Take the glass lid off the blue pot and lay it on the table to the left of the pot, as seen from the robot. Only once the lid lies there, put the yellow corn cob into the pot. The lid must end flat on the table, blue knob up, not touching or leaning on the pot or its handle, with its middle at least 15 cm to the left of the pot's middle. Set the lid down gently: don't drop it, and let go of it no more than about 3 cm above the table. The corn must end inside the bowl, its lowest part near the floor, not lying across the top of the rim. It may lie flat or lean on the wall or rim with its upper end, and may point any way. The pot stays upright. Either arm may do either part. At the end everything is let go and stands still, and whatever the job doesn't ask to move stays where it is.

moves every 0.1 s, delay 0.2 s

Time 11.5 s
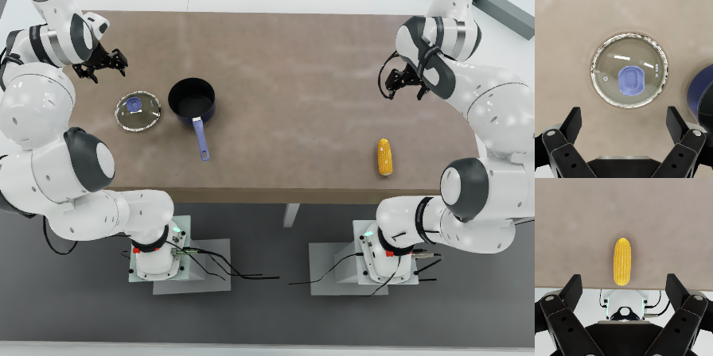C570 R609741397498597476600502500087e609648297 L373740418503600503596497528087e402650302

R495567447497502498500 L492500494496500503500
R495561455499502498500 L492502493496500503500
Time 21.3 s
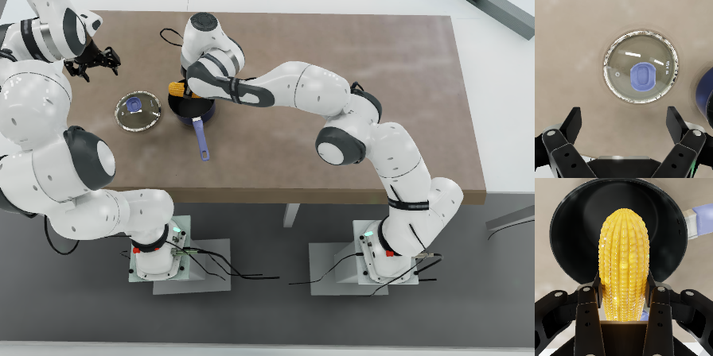C570 R432761420470595503489499401043e553694351 L369738417500600500596500529087e402650303

R499497501
R501496500
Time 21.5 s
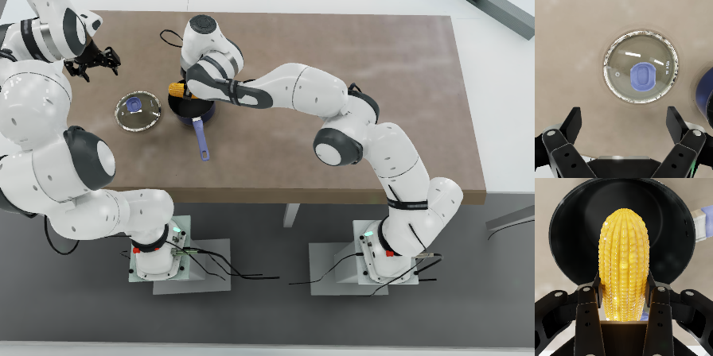C570 R431763421470595503489500401043e552696352 L369738417500600500596500529087e402650303

R502497499
R503499499
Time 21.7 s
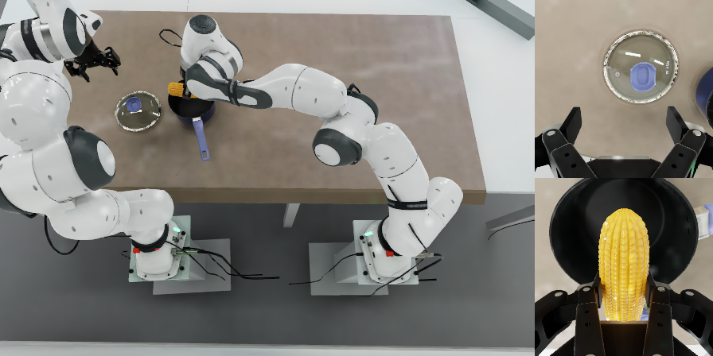C570 R431762421469595504488500401043e551697352 L369738417500600500596500529087e402650303

R503500498
R503500498
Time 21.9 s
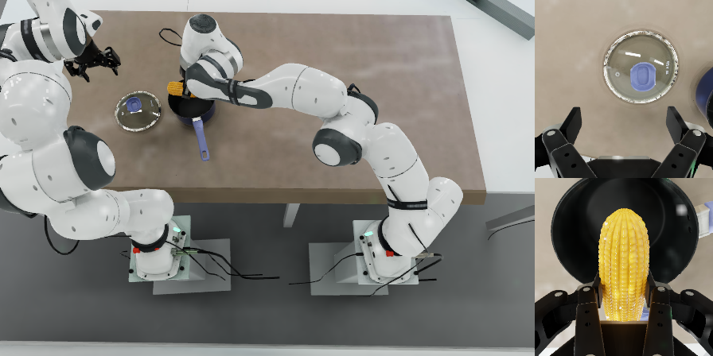C570 R431762421469595504488500401043e551697352 L369738417500600500596500529087e402650303

R503500498
R503500498
R503500498
R503507498
R503514498
R503530498
R502544499
R500551500
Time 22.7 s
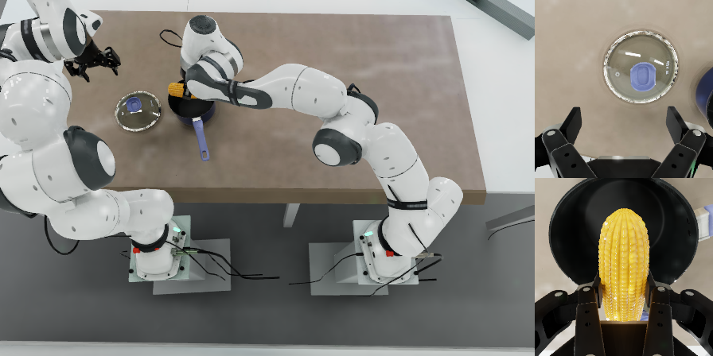C570 R431764421470595503488500401043e551697352 L369738417500600500596500529087e402650303

R499554500
R498546501
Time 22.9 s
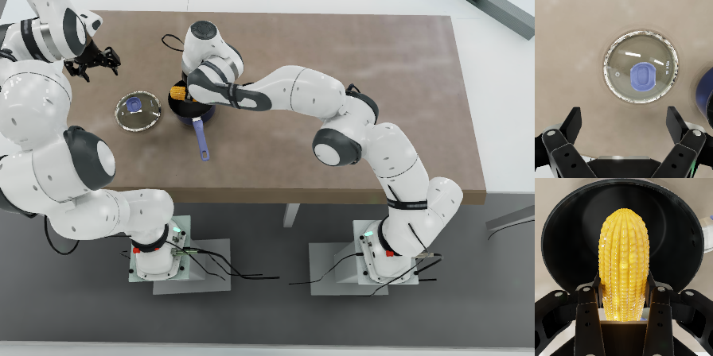C570 R432770420471596504488500401043e551697352 L369738417500600500596500529087e402650303

R498538501
R497527502e493510498
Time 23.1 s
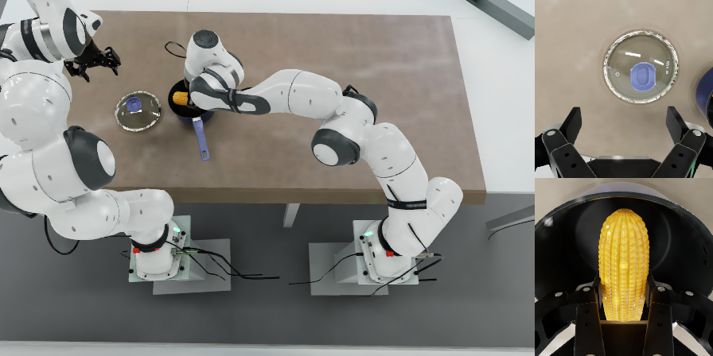C570 R432780420471596504488500401043e551699353 L369738417500600500596500529087e402650303

R497520502e494508497
R496511500500498502490
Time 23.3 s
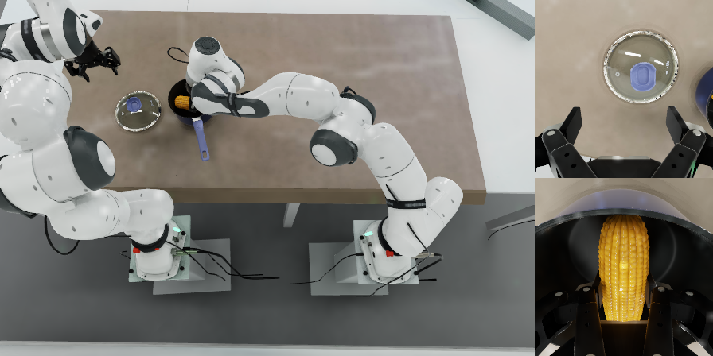C570 R432784420471596504487500401043e550701353 L369738417500600500596500529087e402650303

R494506498499497503490
R494503498499497503490
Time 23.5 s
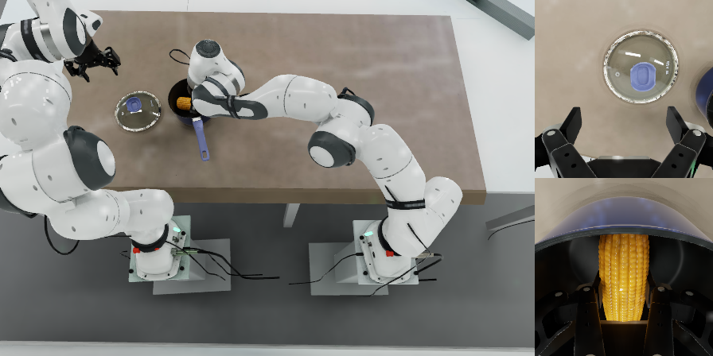C570 R433787421472596505486501401043e550701352 L369738417500600500596500529087e402650303

R495503499499497503490
R495503499499497503490
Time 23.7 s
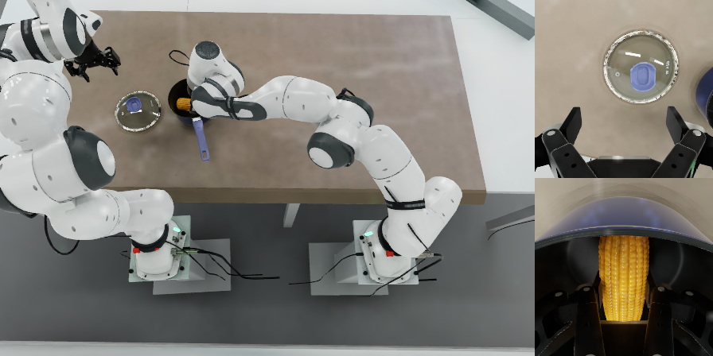C570 R433787421472596505486501401043e549702352 L369738417500600500596500529087e402650303

R495503499499497503490
R496503500499498503490
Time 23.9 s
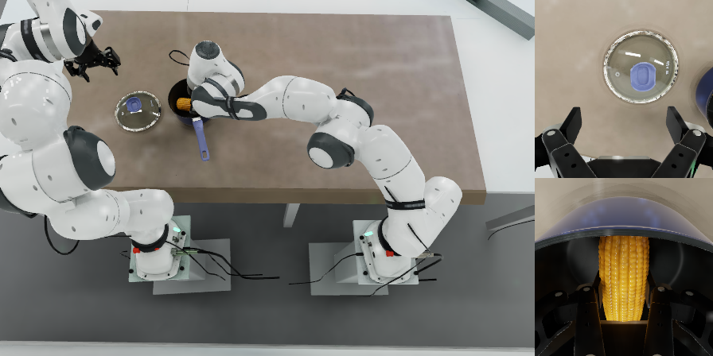C570 R432787420472596504487500401043e549702352 L369738417500600500596500529087e402650303

R497503500
R498502500
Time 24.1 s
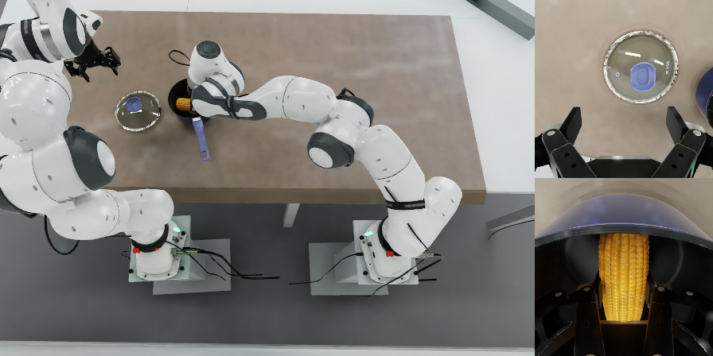C570 R432787420471596504488500401043e549702352 L369738417500600500596500529087e402650303

hold
hold
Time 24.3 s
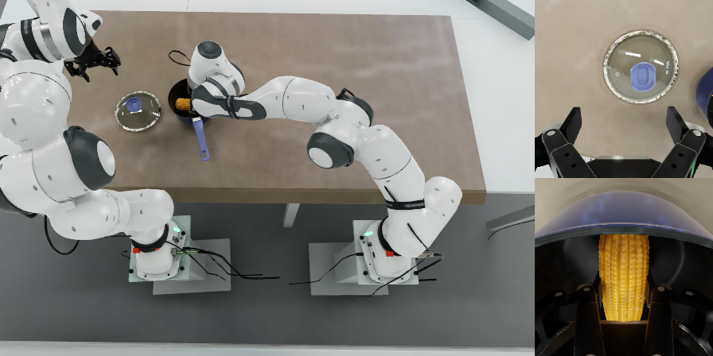C570 R432787421469595503489500401043e549702352 L369738417500600500596500529087e402650303

R500501500500500500516
R500500500500500500516
